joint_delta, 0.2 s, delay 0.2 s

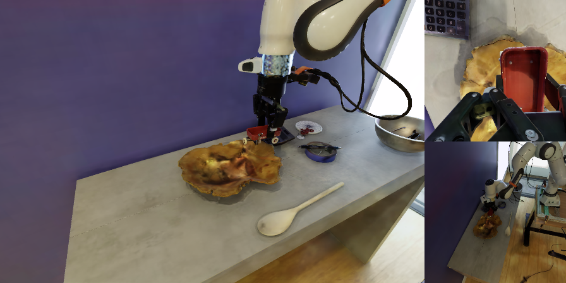R joints 13 33 21 -106 -14 137 -38, 541 346 126, -2 3 -100, -98 19 2, 51. Camera 146 739 442, 74 -39 -54, -49 -87 -4

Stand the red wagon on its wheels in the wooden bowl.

R572565481612474450569460
